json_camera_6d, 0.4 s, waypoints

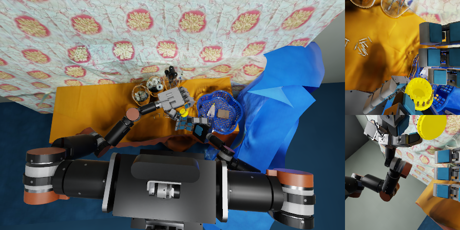R 72 36 1067, -85 -11 -52, 53 -15 -83, 69, tips -100 -55 142, -119 -139 144, -91 -156 141, -64 -172 138. L 54 -27 1065, 10 28 95, 60 -78 17, 18, tips -99 66 136, -100 117 136, -58 105 114, -31 117 105. Camera 1238, 0 -31 -95
{"right": {"position": [0.072, 0.036, 1.067], "rotation": [-0.008, 0.983, -0.186, 0.533, -0.153, -0.832], "gripper": 0.069, "thumb": [-0.100, -0.055, 0.142], "index": [-0.119, -0.139, 0.144], "middle": [-0.091, -0.156, 0.141], "ring": [-0.064, -0.172, 0.138]}, "left": {"position": [0.054, -0.027, 1.065], "rotation": [-0.794, -0.553, 0.252, 0.599, -0.783, 0.169], "gripper": 0.018, "thumb": [-0.099, 0.066, 0.136], "index": [-0.100, 0.117, 0.136], "middle": [-0.058, 0.105, 0.114], "ring": [-0.031, 0.117, 0.105]}}

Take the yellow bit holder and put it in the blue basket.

{"right": {"position": [0.075, 0.000, 1.074], "rotation": [-0.009, 0.983, -0.184, 0.532, -0.151, -0.833], "gripper": 0.070, "thumb": [-0.099, -0.055, 0.142], "index": [-0.119, -0.140, 0.144], "middle": [-0.091, -0.156, 0.141], "ring": [-0.064, -0.171, 0.138]}, "left": {"position": [0.054, -0.027, 1.065], "rotation": [-0.795, -0.553, 0.251, 0.598, -0.783, 0.169], "gripper": 0.017, "thumb": [-0.099, 0.065, 0.136], "index": [-0.100, 0.117, 0.136], "middle": [-0.058, 0.104, 0.114], "ring": [-0.031, 0.116, 0.104]}}
